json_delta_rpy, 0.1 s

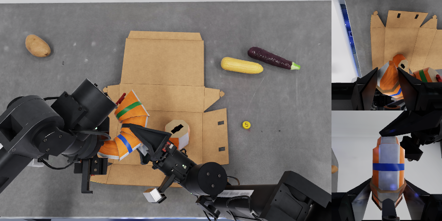R 245 66 246, 48 80 36, -19 -31 93, 50. L 202 117 252, 21 -17 -96, 98 1 21, 34. Camera -15 -15 848, 46 2 -89, 2 -100 -1

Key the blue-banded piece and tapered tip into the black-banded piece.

{"right": {"position": {"x": -0.5, "y": 0.9, "z": -1.6}, "rotation": {"roll": -0.4, "pitch": -0.1, "yaw": 0.1}, "grip": 0.09}, "left": {"position": {"x": 0.1, "y": -1.3, "z": -0.1}, "rotation": {"roll": -0.2, "pitch": 0.2, "yaw": -0.4}, "grip": 0.60}}
